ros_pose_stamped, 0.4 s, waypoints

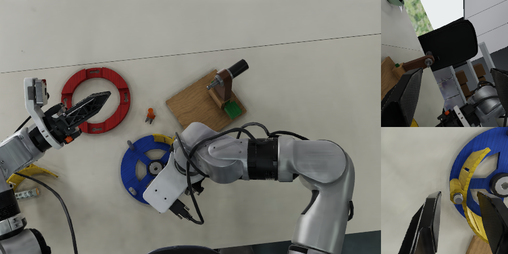R 209 6 59, -19 18 -97, 68 73 0, 33. L 343 124 192, 48 -87 11, -39 -10 92, 68. Camera 87 -5 919, 26 -2 -97, -6 -100 0
right_pose: {position: {x: 0.2087, y: 0.0064, z: 0.0588}, orientation: {x: -0.364, y: -0.922, z: -0.049, w: 0.122}}
right_gripper: {position: 0.0332}
left_pose: {position: {x: 0.3427, y: 0.1244, z: 0.1916}, orientation: {x: 0.666, y: 0.033, z: 0.324, w: 0.671}}
left_gripper: {position: 0.0682}

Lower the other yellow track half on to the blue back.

right_pose: {position: {x: 0.2159, y: 0.0011, z: 0.1029}, orientation: {x: -0.365, y: -0.921, z: -0.051, w: 0.126}}
right_gripper: {position: 0.0340}
left_pose: {position: {x: 0.3250, y: 0.1453, z: 0.1830}, orientation: {x: 0.744, y: -0.042, z: 0.443, w: 0.498}}
left_gripper: {position: 0.0530}
